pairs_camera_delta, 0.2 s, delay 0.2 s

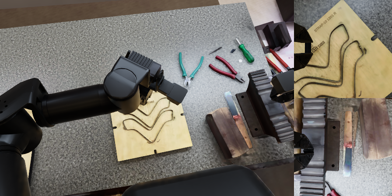R 434 -6 666, 0 32 95, -28 -91 30, 9. L -5 0 756, 0 32 95, -50 82 -27, 22. Camera 779, 0 -31 -95

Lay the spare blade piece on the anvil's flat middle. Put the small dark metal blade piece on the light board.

R: position x=-4 y=+8 z=+16 rotation rx=+0.0 ry=+0.3 rz=+0.9 grip=-7 | L: position x=+0 y=+5 z=+16 rotation rx=+0.0 ry=-0.1 rz=-0.1 grip=-7
